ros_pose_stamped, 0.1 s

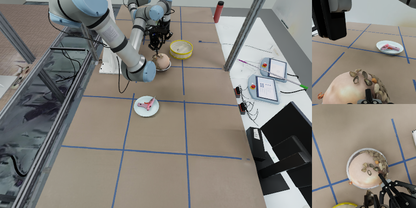R 414 -20 263, -2 5 -100, -95 30 3, 15. L 364 -14 149, 24 -82 -52, -96 -28 0, 0. Camera 422 -1139 995, -3 58 -82, 100 6 0
right_pose: {position: {x: 0.4137, y: -0.0200, z: 0.2628}, orientation: {x: -0.590, y: 0.807, z: 0.025, w: 0.005}}
right_gripper: {position: 0.0147}
left_pose: {position: {x: 0.3641, y: -0.0140, z: 0.1487}, orientation: {x: 0.697, y: -0.522, z: 0.394, w: 0.294}}
left_gripper: {position: 0.0000}

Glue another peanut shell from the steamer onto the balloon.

right_pose: {position: {x: 0.4137, y: -0.0222, z: 0.2392}, orientation: {x: -0.590, y: 0.807, z: 0.024, w: 0.005}}
right_gripper: {position: 0.0002}
left_pose: {position: {x: 0.3639, y: -0.0141, z: 0.1486}, orientation: {x: 0.697, y: -0.521, z: 0.394, w: 0.294}}
